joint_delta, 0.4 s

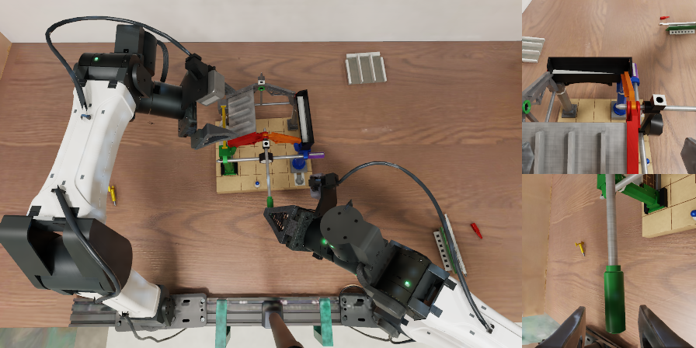R joints 55 50 38 -20 -3 66, 183 2 209, 47 70 -53, 3 -62 -78, 32. L joints -5 104 98 -70 60 75, 367 88 267, 8 -87 -49, -100 -9 0, 92. Camera 62 32 784, 33 -1 -94, 0 -100 0

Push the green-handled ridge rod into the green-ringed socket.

R502503509496502500499 L500500500500500500501
